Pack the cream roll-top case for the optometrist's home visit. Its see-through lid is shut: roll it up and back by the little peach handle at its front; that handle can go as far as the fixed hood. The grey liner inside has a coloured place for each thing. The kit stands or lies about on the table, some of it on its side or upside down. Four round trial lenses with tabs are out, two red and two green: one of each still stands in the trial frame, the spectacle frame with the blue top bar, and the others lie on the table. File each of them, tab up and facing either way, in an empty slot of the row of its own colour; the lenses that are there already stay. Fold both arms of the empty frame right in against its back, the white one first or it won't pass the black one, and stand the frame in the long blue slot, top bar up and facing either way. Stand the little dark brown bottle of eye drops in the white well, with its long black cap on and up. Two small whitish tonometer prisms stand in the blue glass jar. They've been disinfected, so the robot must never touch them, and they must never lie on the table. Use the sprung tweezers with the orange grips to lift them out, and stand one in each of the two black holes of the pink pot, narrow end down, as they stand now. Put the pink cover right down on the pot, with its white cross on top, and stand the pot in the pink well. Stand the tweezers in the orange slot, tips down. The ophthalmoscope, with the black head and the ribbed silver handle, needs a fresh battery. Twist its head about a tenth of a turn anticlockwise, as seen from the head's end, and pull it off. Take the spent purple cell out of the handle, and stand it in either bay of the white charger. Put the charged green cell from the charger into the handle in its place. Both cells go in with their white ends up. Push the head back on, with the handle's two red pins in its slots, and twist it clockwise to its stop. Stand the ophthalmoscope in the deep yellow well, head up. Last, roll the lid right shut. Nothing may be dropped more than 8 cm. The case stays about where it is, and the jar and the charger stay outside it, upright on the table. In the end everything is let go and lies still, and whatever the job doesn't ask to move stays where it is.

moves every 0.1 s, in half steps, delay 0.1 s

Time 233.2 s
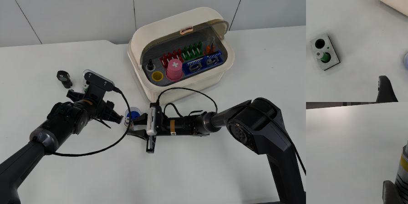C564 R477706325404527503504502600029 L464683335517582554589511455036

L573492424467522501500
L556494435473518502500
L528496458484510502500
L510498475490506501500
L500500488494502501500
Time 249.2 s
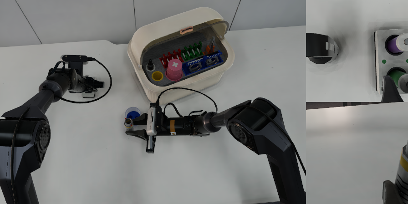C564 R477705325404527503503502600029 L436712366501591541600500498028

L497498506502500500490
L498500502500500500490
L498500500500500500491
L498500500500500500492
L498500498500500500495
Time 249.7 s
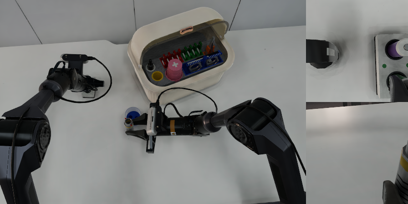C564 R477705325404527503503502600029 L436712367501591542600500498016

L500500498500500500495
L500502498500500500505
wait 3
L500486498
L500470498
L500454498
L501442496
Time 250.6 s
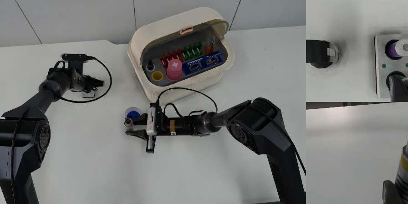C564 R477705325404527503503502600029 L436711367501591542600500498016

L509440495500502500500
L517440492500504500500
L544438472498510500500
L572432452498518500500
L588426424496522499500
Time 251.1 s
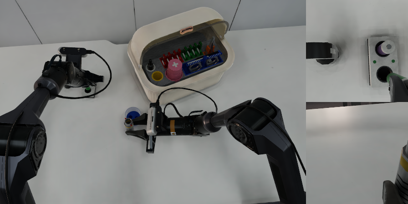C564 R477705325404527503503502600029 L439700365502590543600500496016

L590426404494526499500
L584426391496526501500
L579424386496526499500
L581426386498528500500
L583428387500530500500
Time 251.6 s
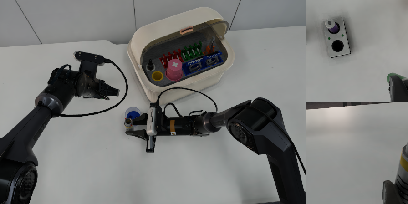C564 R477705325404527503503502600029 L456683346509590542598500478016

L592438394500534500500
L597448401498538500500
L588474424496534501500
L575496444493528503500
L545524466493516503500
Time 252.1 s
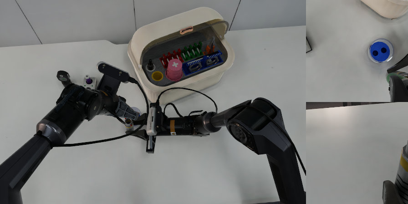C564 R477705325404527503503502600029 L475672329519589540590501456016

L523540481494508501500
L508536489496504501500
L505522497
L507506497
L506502499
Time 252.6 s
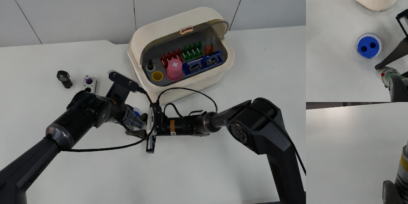C564 R477705325404527503503502600029 L478677326520591537587501451016

L507502497
L507504497
L505502497
L502502498
hold
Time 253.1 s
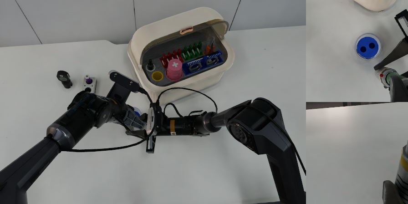C564 R477705325404527503503502600029 L479677326520591537587501451016

hold
L500502498
L501504496498500500500
L500510498496500501500
L500514498
L500516500495500503500
L500512500
